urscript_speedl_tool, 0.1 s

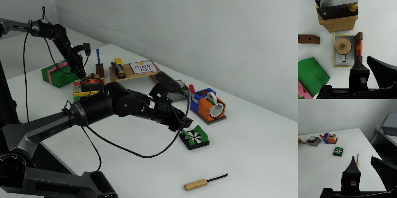R 86 474 642, 70 57 43, 53 -1 -85, 49. L -290 612 1136, 36 93 6, 19 -1 -98, 28. Camera 738, 0 54 84, 100 1 0

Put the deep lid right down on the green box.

speedl(in_tool([0.000, 0.000, 0.000, 0.00, 0.00, 0.00]), a=5) # right
rq_move(128) # right
speedl(in_tool([-0.020, -0.131, -0.012, 0.16, 0.10, -0.33]), a=5) # left
rq_move(181) # left
